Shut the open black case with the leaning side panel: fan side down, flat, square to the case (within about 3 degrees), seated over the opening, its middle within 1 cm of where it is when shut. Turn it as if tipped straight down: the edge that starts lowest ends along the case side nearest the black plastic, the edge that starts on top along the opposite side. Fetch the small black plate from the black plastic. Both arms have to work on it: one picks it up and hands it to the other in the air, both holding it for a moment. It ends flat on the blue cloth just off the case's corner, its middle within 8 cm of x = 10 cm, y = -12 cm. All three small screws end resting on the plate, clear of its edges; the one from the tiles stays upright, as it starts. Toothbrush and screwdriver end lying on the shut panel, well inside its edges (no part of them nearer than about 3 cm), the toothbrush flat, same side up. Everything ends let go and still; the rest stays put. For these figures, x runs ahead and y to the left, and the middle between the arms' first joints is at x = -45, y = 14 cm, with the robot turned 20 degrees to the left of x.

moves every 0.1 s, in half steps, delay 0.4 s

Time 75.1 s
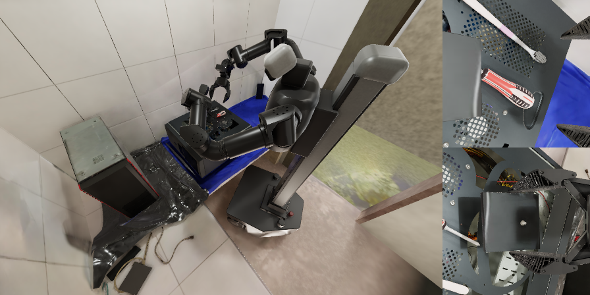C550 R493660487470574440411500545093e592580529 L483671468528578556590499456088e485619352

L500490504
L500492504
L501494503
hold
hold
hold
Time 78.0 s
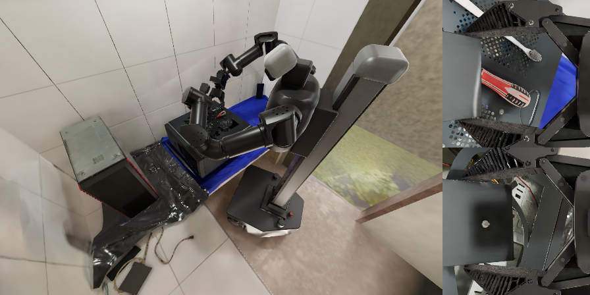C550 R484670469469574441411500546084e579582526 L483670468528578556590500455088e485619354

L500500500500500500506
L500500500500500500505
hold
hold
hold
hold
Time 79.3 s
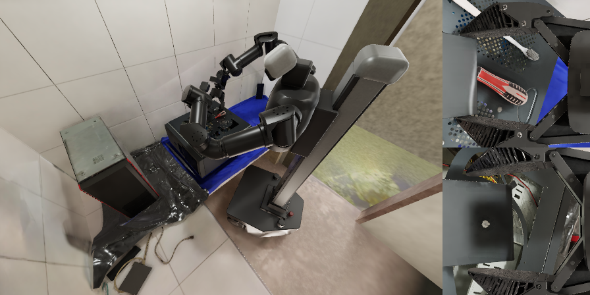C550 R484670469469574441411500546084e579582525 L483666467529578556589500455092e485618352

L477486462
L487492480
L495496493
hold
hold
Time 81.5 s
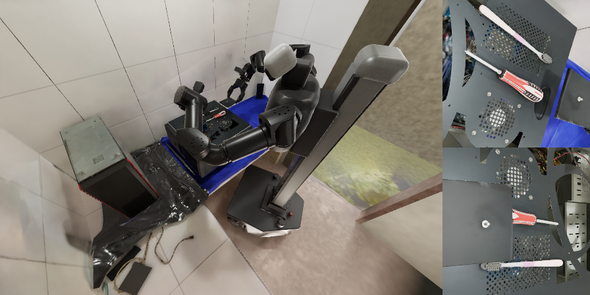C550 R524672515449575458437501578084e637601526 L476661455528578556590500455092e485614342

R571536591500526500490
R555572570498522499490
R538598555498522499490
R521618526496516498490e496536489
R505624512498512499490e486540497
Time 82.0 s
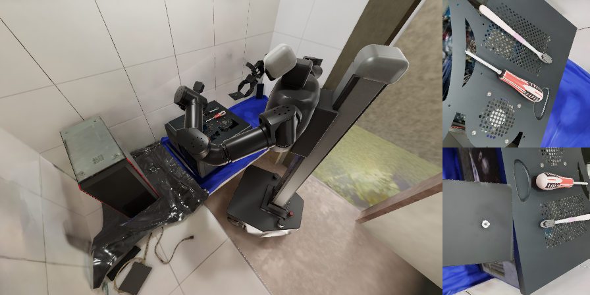C550 R544676540439574472457499590084e653615516 L476661455528578556590500455092e485614342

R490624502498510499490
R494626499498510499490
R492622498498508499490
R492624498498508499490
R489608499498508499490e462576479
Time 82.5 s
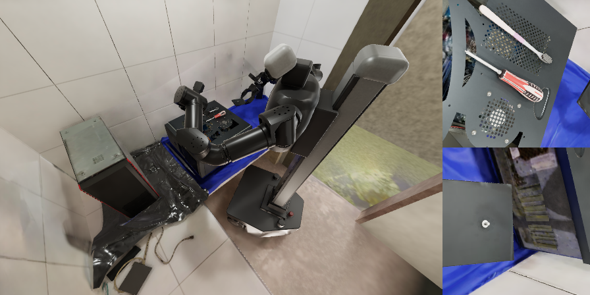C550 R546702547436574479469500595084e652623513 L476661455528578556590500455092e485614342

R489590499498508499490e464574473
R487554500
R491532500
R495522502
R498522499
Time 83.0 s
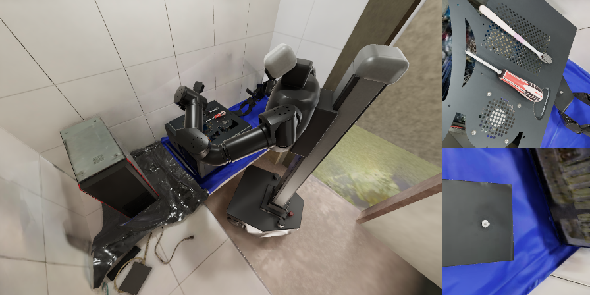C550 R545731547436575484476500597084e644635511 L476661455528578556590500455092e485614342

R499520497
R498518499
R498510499
hold
R499502497500500500514
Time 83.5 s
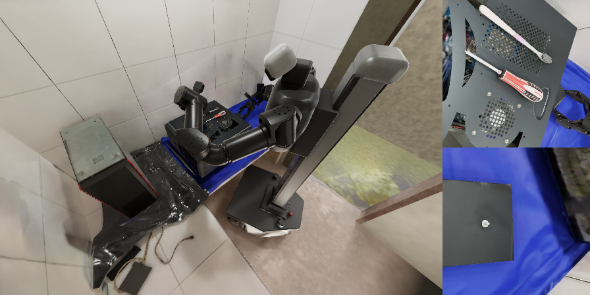C550 R544737548435574484476500597084e640642509 L476661455528578556590500455092e485614342

R499504497500500500510
R501504498500500500508
R500500500
hold
hold
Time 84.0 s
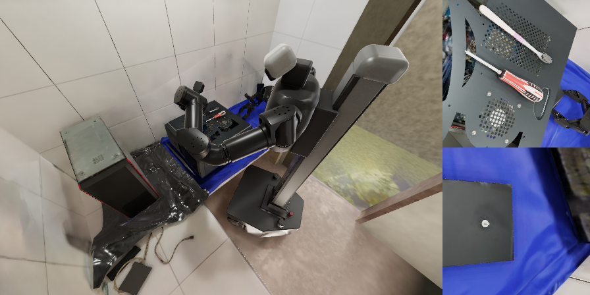C550 R544739547435574484476500597088e640643509 L476661455528578556590500455092e485614342

hold
R500482500
R501466498
R511452479
R522450455
R542470434503492490480
R553486426505486485480
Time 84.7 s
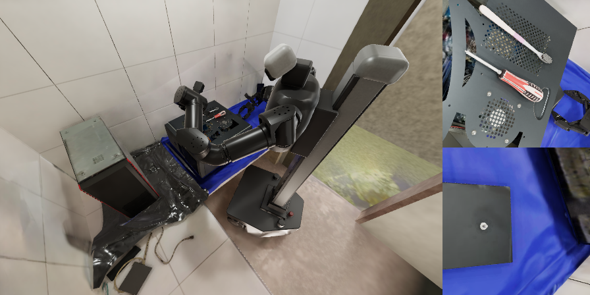C550 R544735547435574484477500597093e642640509 L476661455528578556590500455092e485614342

R554492424504482482464e542460492
R556496425505482480474e538468488
R549494428506484483465
R550496427505484485476
R543496437504486487472
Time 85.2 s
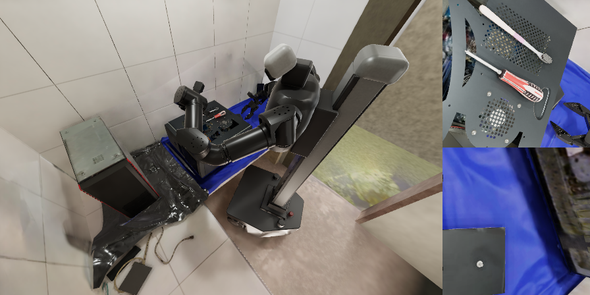C550 R553729532443580482469500595070e653629509 L476661455528578556590500455092e485614342

R536496446504488488482
R519496471504494493489
R506498492
hold
hold
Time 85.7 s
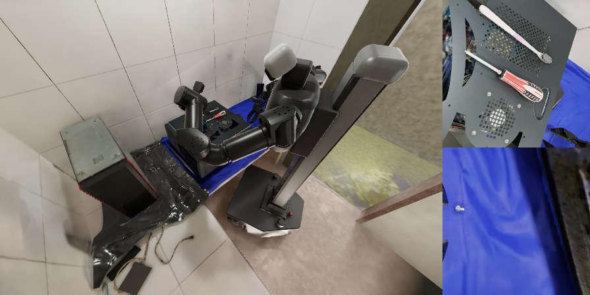C550 R564728516457588480458500591026e660622507 L476661455528578556590500455092e485614342

hold
R496504498500506500500
R493508496500514500500
R487512487497522501500
R483516485497528501500
R479520485499522502500
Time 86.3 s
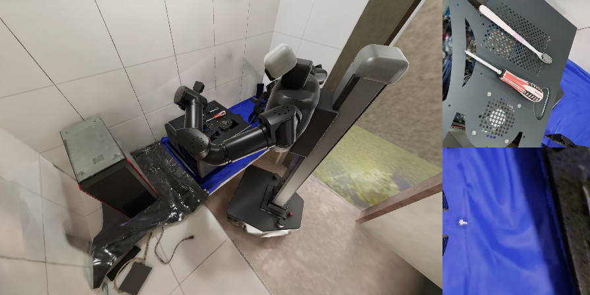C550 R565728515458589482459499591023e660622506 L476661455528578556590500455092e485614342

R476522486499512502500
R483520489
R491518496
R495516497
R494514499
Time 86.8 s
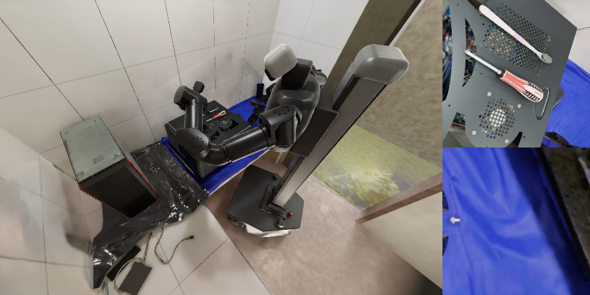C550 R561732513455589489476499597023e660628503 L476661455528578556590500455092e485614342

R496510498
R498504499
R498502499499500502478
R498502499499500502478
R501504498498500499486
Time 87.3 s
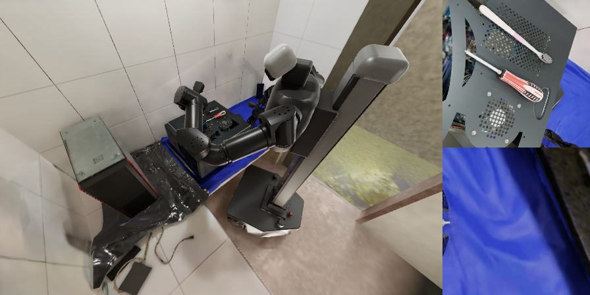C550 R560736512455589489477500597023e658631503 L476661455528578556590500455092e485614342

R501504498498500499495
R503502499500500500495e502506492
R504502497500500500495
R504502497
R503502499
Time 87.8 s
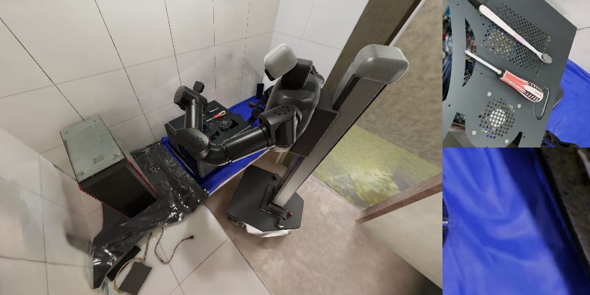C550 R559736513454588489476500597006e658631503 L476661455528578556590500455092e485614342

R503502499
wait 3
R501484503
R498464508
R479452530
R463448551
R450466582
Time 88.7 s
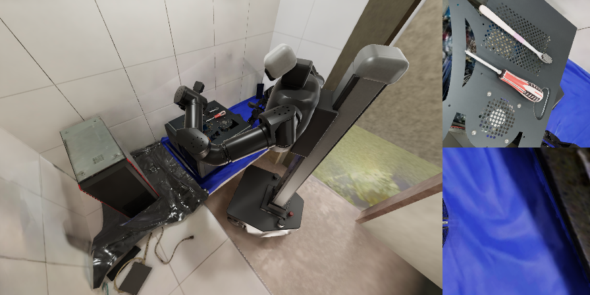C550 R561736512455589489477501597006e658632503 L476661455528578556590500455092e485614342

R440482606
R433490616e432520542
R431490615e428524538
R436490602
R442488594
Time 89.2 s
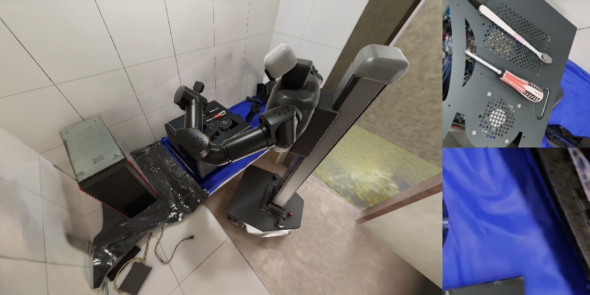C550 R553729529456589488476502597006e651631509 L476661455528578556590500455092e485614342

R457494563
R470500543
R480510521
R485512513
R487512507
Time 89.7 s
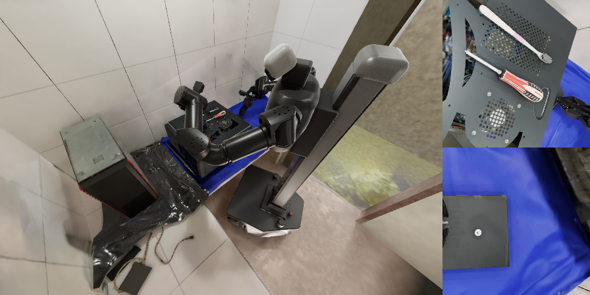C550 R543729548455589489477501597006e638635515 L476661455528578556590500455092e485614342

R487512507
R488504505501500503514
R492502503502500501510
R495500502502500501507
R495500502
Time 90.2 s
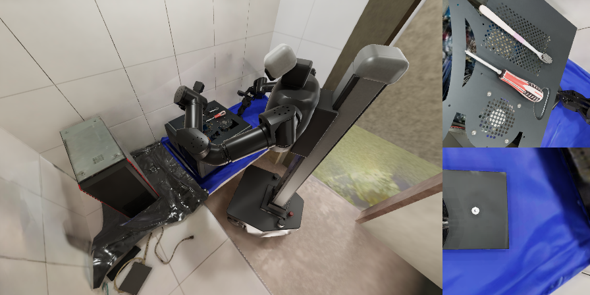C550 R541734551455588488476501597006e634637516 L476661455528578556590500455092e485614342

R496500503
R496498503
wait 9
R498482499
R498466499
R508450484
R519442471
R547462438499508502500
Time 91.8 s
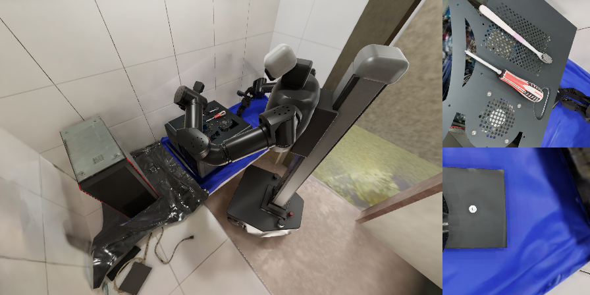C550 R541734551455589489477501597014e635637515 L476661455528578556590500455092e485614342

R563482420500518500500
R576498402498522499500e594518415
R575498399499524502500e592528392
R572498402500526504505
R573496404501526503505
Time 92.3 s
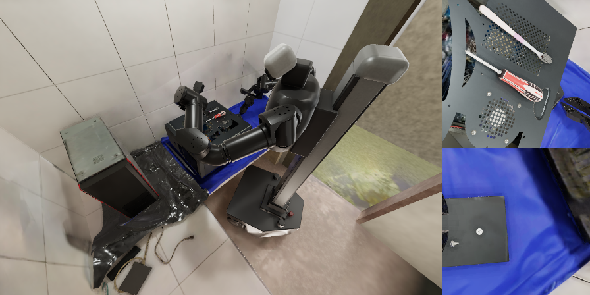C550 R550725541454589493485500599014e647632510 L476661455528578556590500455092e485614342

R575498403499526502505
R573498403499526502500
R571500408500524500500
R564500411499524502500e540464370
R553500426499518502500e528462391
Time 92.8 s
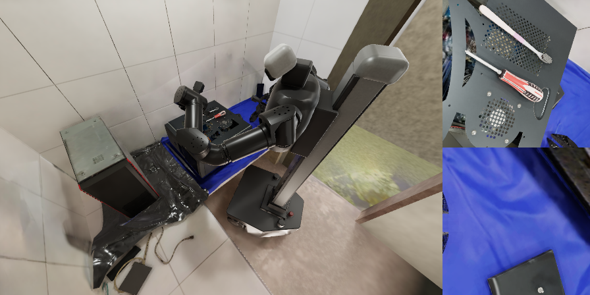C550 R570727516454588504509500600019e667634483 L476661455528578556590500455092e485614342

R541500440497514501500
R519496471499508502500
R503496490
R493494505
R491494504
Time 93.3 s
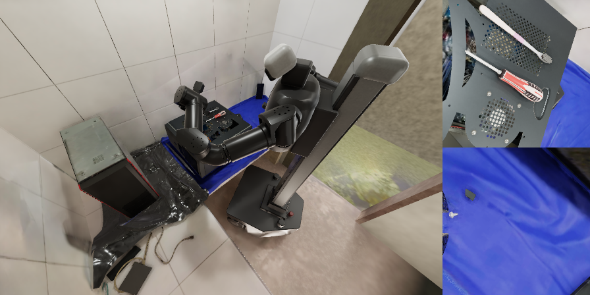C550 R586728496455589513527500596020e677628457 L476661455528578556590500455092e485614342

R491494504
R491494504
R494494504
R496496503
hold
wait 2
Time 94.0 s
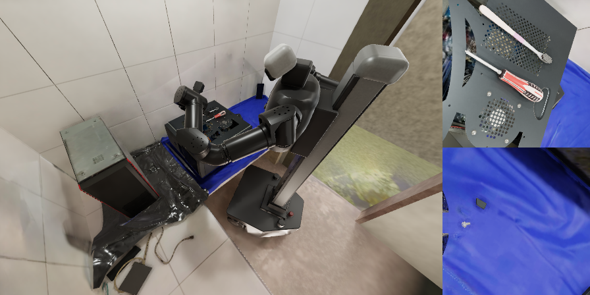C550 R586728495455588513529501596020e678626454 L476661455528578556590500455092e485614342

R489510504500494500500
R481520506500486500500
R478528509501484498500
R479532507501484498500
R483526503500490500500
R490520502
R496518500
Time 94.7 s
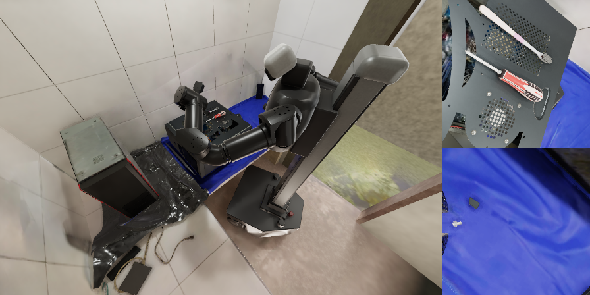C550 R583730496454588510522500598020e677628458 L476661455528578556590500455092e485614342

R496516500
R498510499
R500504500
R502504501500498500480
R502504501500498500480
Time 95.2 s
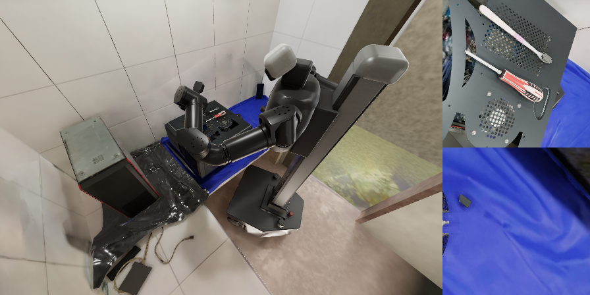C550 R580735497454588508518500598020e675632463 L476661455528578556590500455092e485614342

R503504499500498500488
R503504499501500498495
R503504499499500497495
R504504497498500499495
R503504499
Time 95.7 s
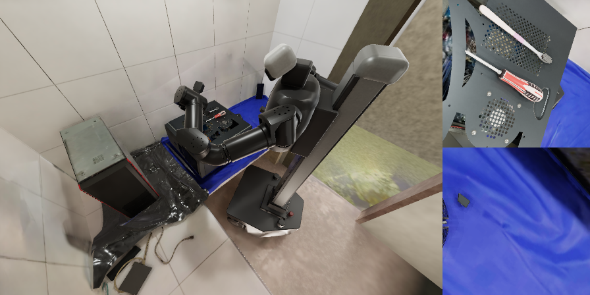C550 R580736497453588508517500599006e675632463 L476661455528578556590500455092e485614342

R503504499
R504502497
R504502497
R503502499
R503502499
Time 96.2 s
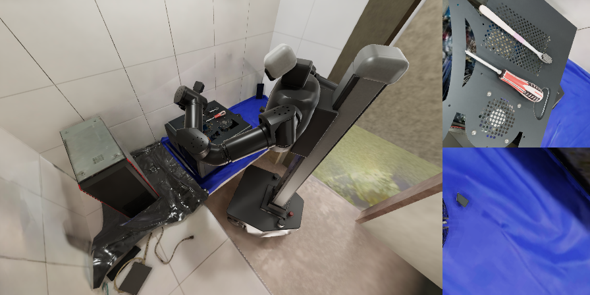C550 R580736497453588508517500599006e675632464 L476661455528578556590500455092e485614342

R503502499
R503502499
R503502499
R499482502
R497464505
R472452529
R453450548
R427464580506498505495
R410480598506498505495
R404488611504498504495
R403486608504500504495e417562577
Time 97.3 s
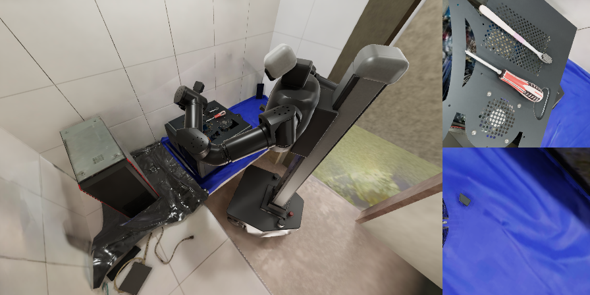C550 R579730500456590506518502598006e672635468 L476661455528578556590500455092e485614342

R404488606504500504495e414552573
R402488603504498506495
R413488597
R423490587
R444496559
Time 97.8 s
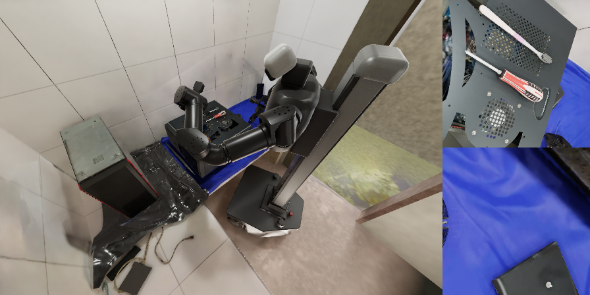C550 R559729523455589506517502598006e657647485 L476661455528578556590500455092e485614342

R459500542
R476510521
R484512514
R487514507
R487514507e487512494
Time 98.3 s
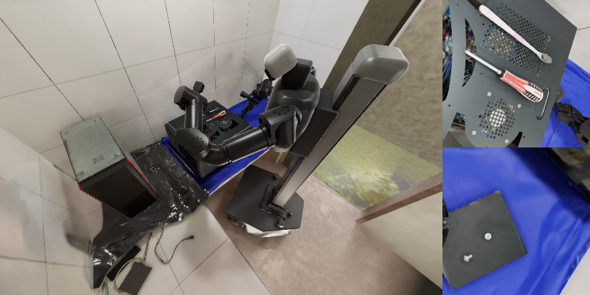C550 R545730541454589507517501599006e642651498 L476661455528578556590500455092e485614342

R489506504501500503514e490510493
R493502501499500502510
R496502498500500500507
R496500500
R497500501
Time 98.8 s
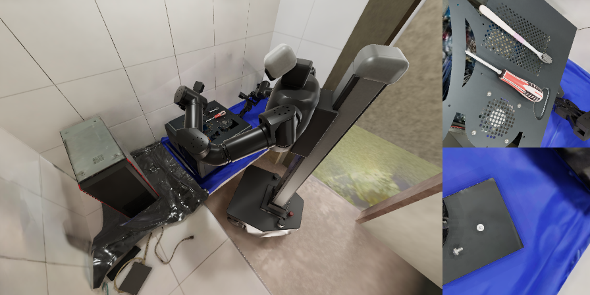C550 R543734543454588508517500599007e639652499 L476661455528578556590500455092e485614342

hold
hold
R497484501
R497470501
R502450501503498504513
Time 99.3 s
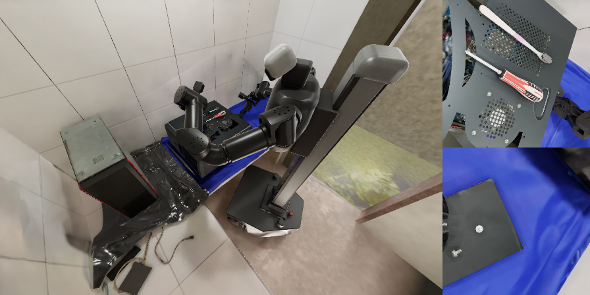C550 R543734543454588507517501599014e639652499 L476661455528578556590500455092e485614342

R507438504503498504513
R517438502504500502527
R516436504504500502521
R517444502503498504525
R513448504504498504516
R505470503504498502510
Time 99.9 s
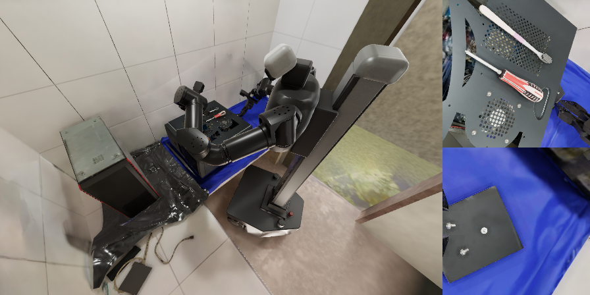C550 R546725542455589507517501598030e642650499 L476661455528578556590500455092e485614342

R496484504
R492490503
R493492501
R492492503
R492492503
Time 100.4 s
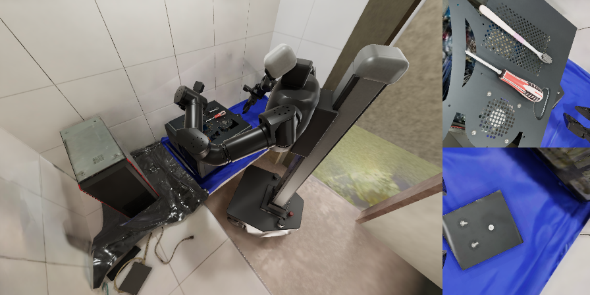C550 R550717542454589507517501599055e646647499 L476661455528578556590500455092e485614342

R494492504
R496494503
R496496503
R497498501
hold
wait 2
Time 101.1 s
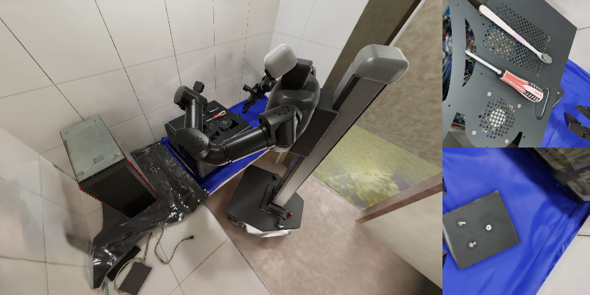C550 R550716542454588507516500599055e646647499 L476661455528578556590500455092e485614342

hold
hold
hold
hold
hold
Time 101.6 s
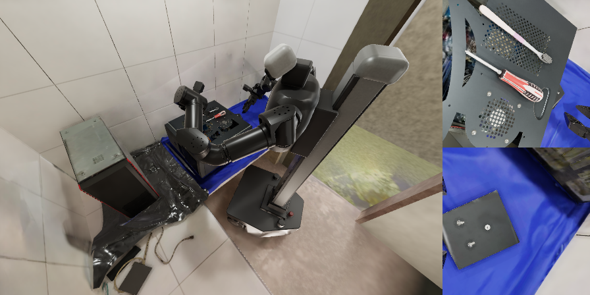C550 R549716542454588508516500599055e646647499 L476661455528578556590500455092e485614342

hold
hold
hold
hold
hold
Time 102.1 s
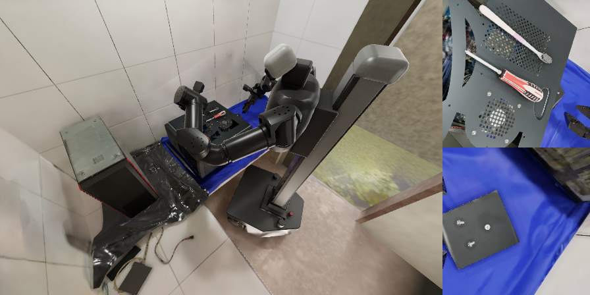C550 R549716542454588508516500599055e646647499 L476661455528578556590500455092e485614342

done
